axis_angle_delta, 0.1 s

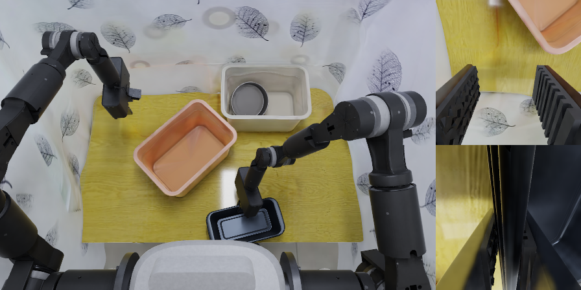R 242 -95 69, -36 18 -92, -92 -23 32, 12. L 506 250 335, 0 -1 -100, -100 -4 0, 36. Camera 73 -32 1182, 34 1 -94, 0 -100 -2

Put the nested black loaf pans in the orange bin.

right position: 2.0 1.7 4.7; rotation: 0.16 -0.76 0.63 3.9; gripper: 0.0
left gripper: 3.6
